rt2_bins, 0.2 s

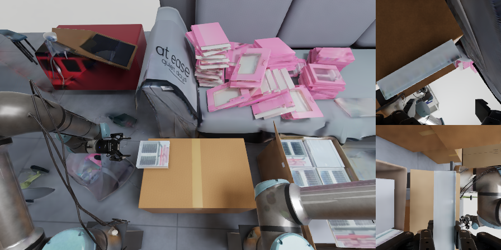R 104 -701 78, -2 93 -38, 0 38 93, 30. L 425 295 -24, 0 -100 0, 87 0 49, 87. Camera 67 -28 778, 53 2 -85, 2 -100 -1

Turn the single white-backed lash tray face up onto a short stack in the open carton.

0 128 128 123 128 128 128 254 128 128 128 128 128 128 0
